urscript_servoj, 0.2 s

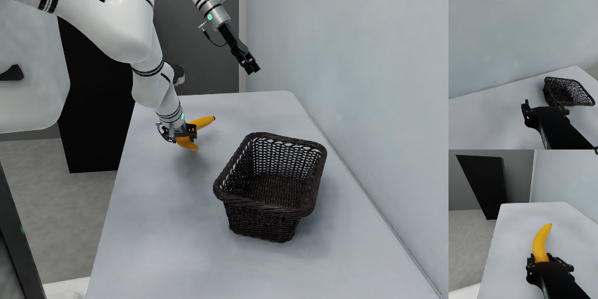R joints 86 119 -1 55 21 -4 -114, 303 193 54, 17 66 -73, 98 -19 6, 41. L joints -52 -55 157 68 28 29 -136, 502 238 221, 49 -45 -74, -46 -86 22, 62. Camera 257 -764 539, 14 86 -48, 98 -17 -2
servoj([1.5069, 2.0718, -0.0160, 0.9529, 0.3738, -0.0614, -1.9856]) # right
rq_move(85) # right
servoj([-0.9036, -0.9570, 2.7473, 1.1849, 0.4966, 0.5061, -2.3780]) # left
rq_move(0) # left

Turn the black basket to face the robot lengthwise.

servoj([1.5097, 2.0680, -0.0163, 0.9534, 0.3735, -0.0603, -1.9860]) # right
rq_move(255) # right
